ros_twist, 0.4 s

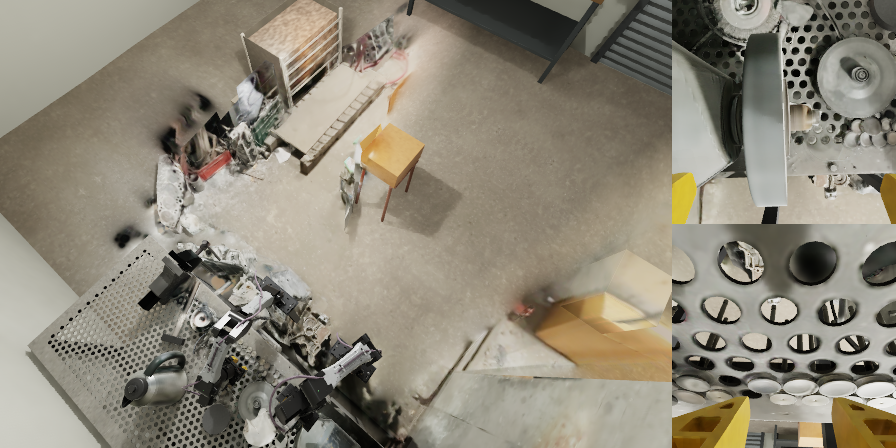R 327 -139 43, -39 3 -92, 0 -100 -3, 41. L 273 170 312, 47 -2 -88, -3 -100 0, 94. Camera 78 199 1639, -31 -25 -92, -63 78 0

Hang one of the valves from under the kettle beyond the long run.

right_twist: {linear: {x: 0.140, y: 0.013, z: -0.007}, angular: {x: 0.01, y: -0.43, z: 0.03}}
right_gripper: {position: 0.044}
left_twist: {linear: {x: 0.000, y: 0.000, z: 0.000}, angular: {x: 0.00, y: 0.00, z: 0.00}}
left_gripper: {position: 0.094}
